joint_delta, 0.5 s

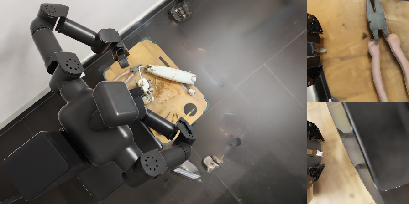R joints -49 -16 105 -120 53 42 91, 173 57 51, 0 0 -100, 38 93 0, 10. L joints -46 77 -88 -125 -16 35 -54, 273 326 16, 0 0 -100, -95 30 0, 22. Camera 126 -145 1460, 8 9 -99, 77 -64 0

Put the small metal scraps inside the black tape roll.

R500500500500500500500490 L501497499505500497502499
